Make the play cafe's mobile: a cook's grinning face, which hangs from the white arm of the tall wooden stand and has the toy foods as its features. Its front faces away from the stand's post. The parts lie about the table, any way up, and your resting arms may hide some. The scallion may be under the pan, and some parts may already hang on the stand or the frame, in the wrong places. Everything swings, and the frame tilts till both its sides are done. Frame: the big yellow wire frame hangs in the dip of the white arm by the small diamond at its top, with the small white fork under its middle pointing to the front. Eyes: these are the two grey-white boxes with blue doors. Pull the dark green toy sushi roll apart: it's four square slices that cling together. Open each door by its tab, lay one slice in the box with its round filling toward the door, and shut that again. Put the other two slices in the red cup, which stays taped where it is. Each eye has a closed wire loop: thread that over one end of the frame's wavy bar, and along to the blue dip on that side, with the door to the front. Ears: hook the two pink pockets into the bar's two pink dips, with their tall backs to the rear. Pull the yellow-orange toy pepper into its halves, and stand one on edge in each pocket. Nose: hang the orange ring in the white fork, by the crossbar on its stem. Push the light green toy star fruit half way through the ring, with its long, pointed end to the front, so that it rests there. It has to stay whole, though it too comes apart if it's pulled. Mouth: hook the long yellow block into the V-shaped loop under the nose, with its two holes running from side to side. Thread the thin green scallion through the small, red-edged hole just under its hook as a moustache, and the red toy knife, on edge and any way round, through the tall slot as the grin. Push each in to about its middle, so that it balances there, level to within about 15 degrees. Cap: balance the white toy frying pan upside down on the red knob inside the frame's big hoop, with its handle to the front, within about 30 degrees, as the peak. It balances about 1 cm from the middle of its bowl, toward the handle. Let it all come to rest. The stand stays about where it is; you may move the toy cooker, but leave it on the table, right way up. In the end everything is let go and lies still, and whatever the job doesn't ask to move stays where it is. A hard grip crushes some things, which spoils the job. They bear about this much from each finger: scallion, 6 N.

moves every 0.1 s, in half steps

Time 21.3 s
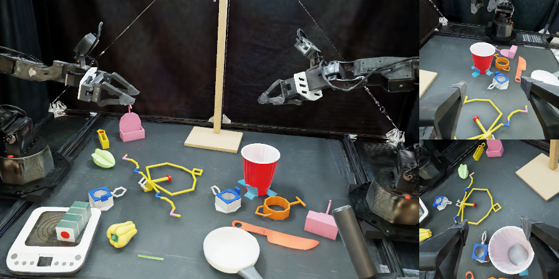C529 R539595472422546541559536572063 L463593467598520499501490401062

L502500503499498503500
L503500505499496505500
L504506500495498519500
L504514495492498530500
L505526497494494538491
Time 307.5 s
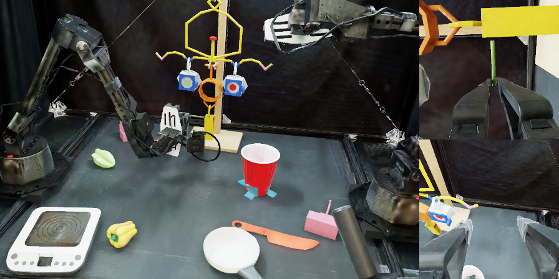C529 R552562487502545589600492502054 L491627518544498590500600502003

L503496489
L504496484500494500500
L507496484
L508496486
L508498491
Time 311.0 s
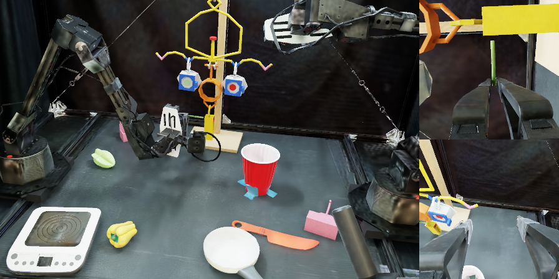C529 R552562487502545589600492502054 L490627517541498591500600502003

hold
hold
hold
hold
hold
hold
L500502500
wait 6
L506500499
L510500497
L512500497
L514500496
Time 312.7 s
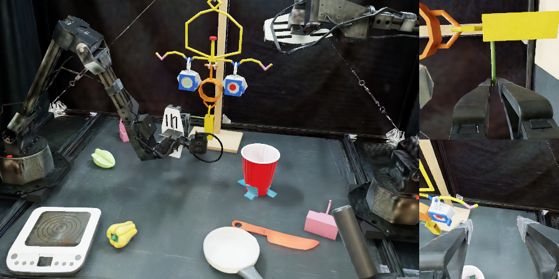C529 R552562487502545589600492502054 L492627516541497591501600503003

L509500499
L504502500
hold
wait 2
L506500499
L511500498
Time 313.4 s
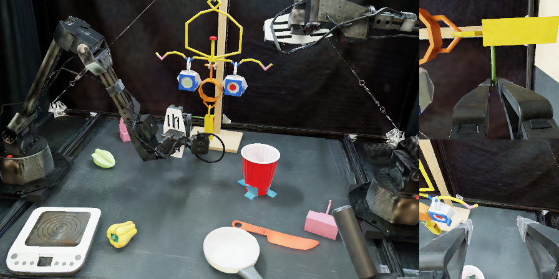C529 R552562487502545589600492502054 L493627516541497591500600503003

L512502497
L514502496
L510500497
L503500498
hold
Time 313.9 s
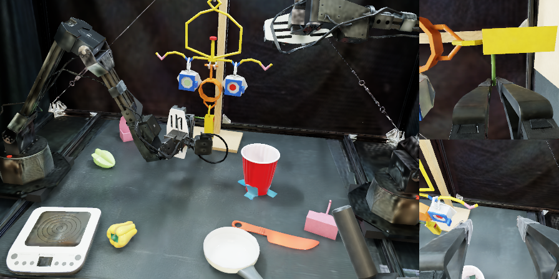C529 R552562487502545589600492502053 L495627515541497591500600503003

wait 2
L509500499
L517498497
L515498498
L514500496
L515500498
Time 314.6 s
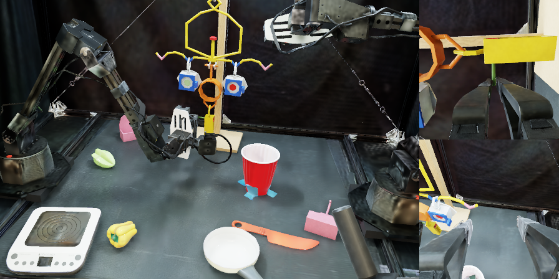C529 R552562487502545589600492502053 L498627515541497591500600503003

L516500495
L518500494497500499500
L518502494
L514502496
L508500498
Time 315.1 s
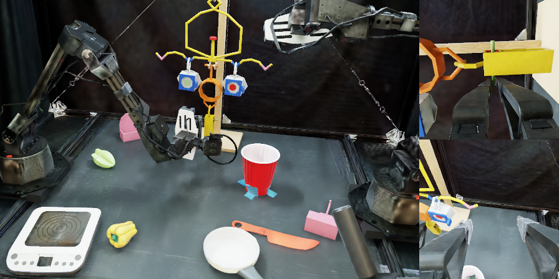C529 R552562487502545589600492502053 L501627514541498591500600502003

hold
hold
hold
hold
L500500500500500500514
L500500500500500500514
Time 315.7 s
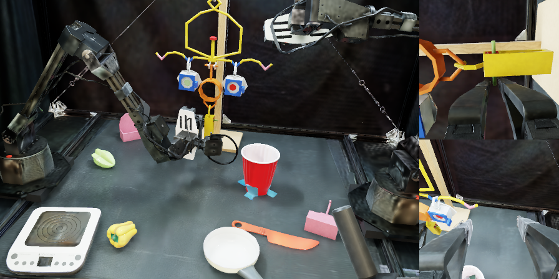C529 R552562487502545589600492502053 L501627514541498591500600501011

L500500500500500500509
hold
hold
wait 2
L490496483
L480494465
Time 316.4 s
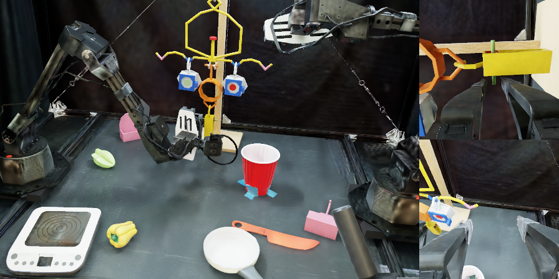C529 R552562487502545589600492502053 L500627513541499591500600501016

L482494469
L482494469
L478494474
L476494475
L480492474
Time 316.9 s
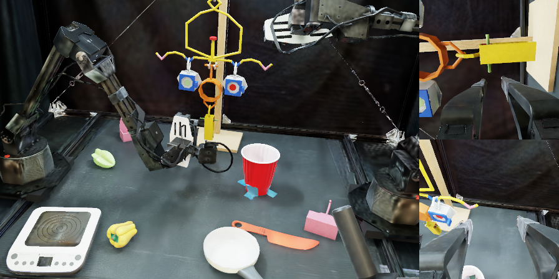C529 R552562487502545589600492502053 L498628505541499591499600502016

L486490483
L488490486
L489490488
L488492486
L489490485
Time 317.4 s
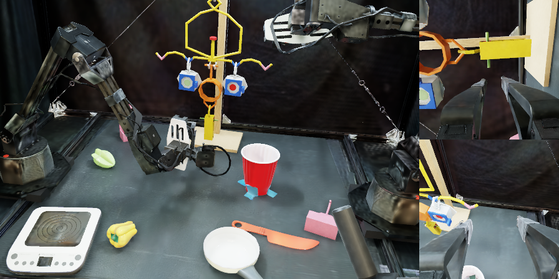C529 R552562487502545589600492502053 L496628502541499591499600502016

L489492485
L492490493
L492490498
L492490502
L494492501
L493492504
